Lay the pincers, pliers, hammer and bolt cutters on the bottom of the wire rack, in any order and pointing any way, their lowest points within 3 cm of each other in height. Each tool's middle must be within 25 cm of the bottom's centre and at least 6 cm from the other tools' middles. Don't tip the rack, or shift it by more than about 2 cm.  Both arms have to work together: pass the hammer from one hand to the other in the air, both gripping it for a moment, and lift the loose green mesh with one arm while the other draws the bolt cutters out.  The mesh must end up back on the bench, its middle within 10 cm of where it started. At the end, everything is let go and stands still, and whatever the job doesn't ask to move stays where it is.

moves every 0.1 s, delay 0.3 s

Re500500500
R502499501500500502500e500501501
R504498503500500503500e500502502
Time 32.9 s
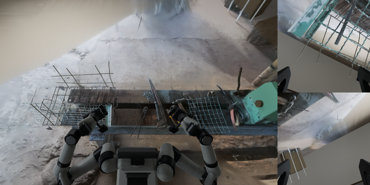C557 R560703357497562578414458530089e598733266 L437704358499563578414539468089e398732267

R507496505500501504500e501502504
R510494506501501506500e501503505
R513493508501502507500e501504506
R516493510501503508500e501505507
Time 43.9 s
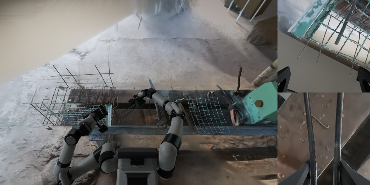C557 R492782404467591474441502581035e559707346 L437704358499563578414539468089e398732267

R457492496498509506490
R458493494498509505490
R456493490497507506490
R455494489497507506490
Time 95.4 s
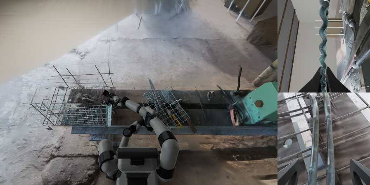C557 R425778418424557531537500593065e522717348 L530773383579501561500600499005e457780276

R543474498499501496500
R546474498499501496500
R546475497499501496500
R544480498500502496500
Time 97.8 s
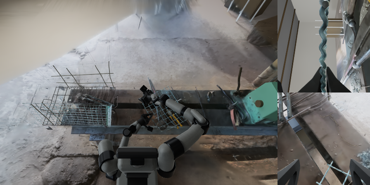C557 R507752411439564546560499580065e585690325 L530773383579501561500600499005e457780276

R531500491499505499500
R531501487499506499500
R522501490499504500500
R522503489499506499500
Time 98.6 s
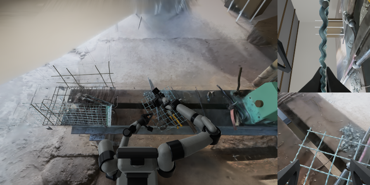C557 R529752404447566553571500571065e593684310 L530773383579501561500600499005e457780276

R529506481499509499500
R529506482499509499500
R526504484499508499500
R517503488499505499500
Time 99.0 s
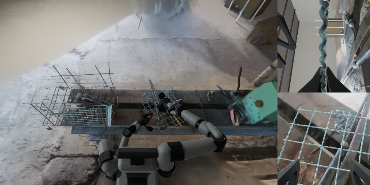C557 R541756397455568558579500561065e596681301 L530773383579501561500600499005e457780276

R514501490499504499500
R512501491500503500500
R513502491500504500500
R510503492499503500500
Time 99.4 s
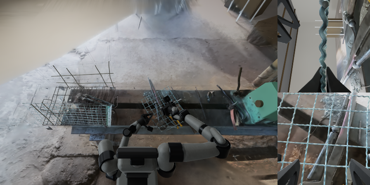C557 R550758391462570561584500554065e597679294 L530773383579501561500600499005e457780276

R506502494
R504501495500501500500
R505502494500502500500
R505502493
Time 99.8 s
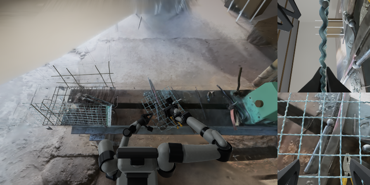C557 R555759389465570562587499550065e597679291 L530773383579501561500600499005e457780276

R506501494499502499500
R505501495
R502501496
R500501497
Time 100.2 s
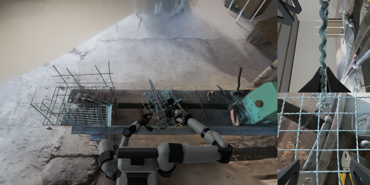C557 R557760387467570563588499547065e597678289 L530773383579501561500600499005e457780276

R499500498
R499500498
R499500498
R499500498
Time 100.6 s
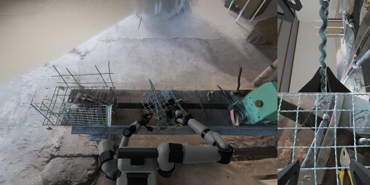C557 R558760387468571563589499546065e597678289 L530773383579501561500600499005e457780276

R499500498
hold
hold
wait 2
R500504500499500499500
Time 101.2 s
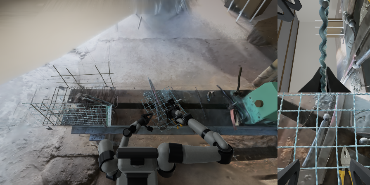C557 R558760386468571563589499546065e597678289 L530773383579501561500600499005e457780276

R501508501497500498500
R501517503494500497500
R500525504492501496500
R497525507493501497500
R495521508495500499500
R496514508
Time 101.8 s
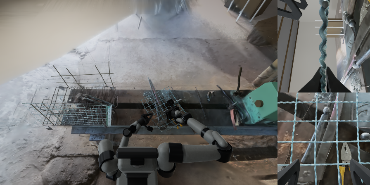C557 R559765386471576558589499547065e597679291 L530773383579501561500600499005e457780276

R497512507
R497510508
R496508509
R496506509
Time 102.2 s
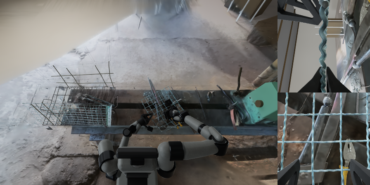C557 R558772388472580553588499547065e597683299 L530773383579501561500600499005e457780276

R497504506
R498505506
R499506506
R498507506
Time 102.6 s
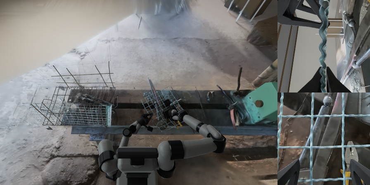C557 R556775390472580553588500547065e597685302 L530774383579501561499600499005e457780276

R498506505
R499504503500501499460
R500503502500501500460
R500502502500501500460
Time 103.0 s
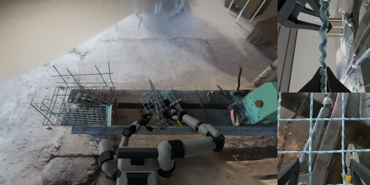C557 R556777391472580553588500547065e597686304 L530774383579501561499600499005e457780276

R498502501499500501460
R498502501499500501460
R498502500499500501460
hold
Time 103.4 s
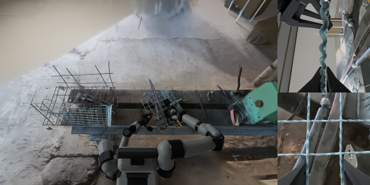C557 R556777392474580554589498546044e596687304 L530774383579501561499600499005e457780276

hold
hold
hold
hold
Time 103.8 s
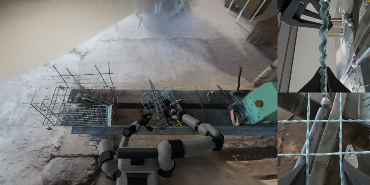C557 R556777392474580554589499546044e596687305 L530774383579501562499600499005e457780276

L500499500501500500540
L501499500501500500540
L500502500500500501540
R501496503 L498507501499500502526
R502496503 L498507501499500502513
R502496503 L498507501499499501505
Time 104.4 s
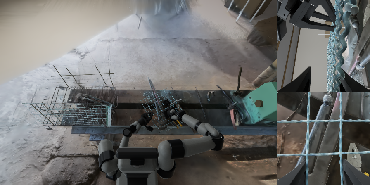C557 R555779391473581552589500546044e596687305 L530772382579499561501600501040e457780276

R502497502 L500504500
R501498502 L500503499
R500498502 L500502500
R503499504
